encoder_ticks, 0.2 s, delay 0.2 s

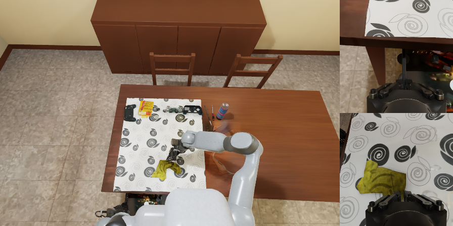R joints 31 70 -105 86 77 -19 -32, 386 53 22, -22 44 -87, 97 4 -23, 9. L joints 129 -64 -45 -117 -30 23 5, 120 318 -70, 50 -13 -86, -2 -99 13, 6. Camera 60 28 1347, 47 1 -89, 2 -100 0
2404,2850,857,3021,2930,1832,1687,9,3513,1325,1539,719,1703,2308,2107,6

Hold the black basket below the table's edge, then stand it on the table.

2401,2851,855,3005,2924,1838,1672,0,3513,1325,1539,719,1703,2308,2107,0
